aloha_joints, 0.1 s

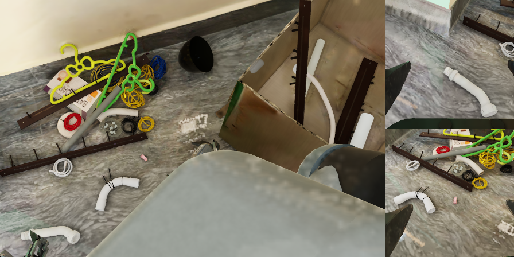R joints -114 72 27 122 13 -13 3, 295 -203 212, 80 14 -59, 14 -99 -4, 101. L joints 89 -74 -25 -112 -23 31 -10, 428 206 196, 78 -8 -62, -2 -99 10, 101. Camera 58 -1 1202, 25 -27 -93, -72 -69 0
[1.550, -1.298, -0.431, -1.955, -0.405, 0.535, -0.181, 1.00, -1.991, 1.250, 0.474, 2.129, 0.235, -0.229, 0.051, 1.00]

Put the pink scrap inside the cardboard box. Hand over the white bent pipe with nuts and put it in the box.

[1.485, -1.370, -0.413, -1.875, -0.501, 0.559, -0.279, 1.00, -1.990, 1.236, 0.465, 2.129, 0.242, -0.225, 0.062, 1.00]
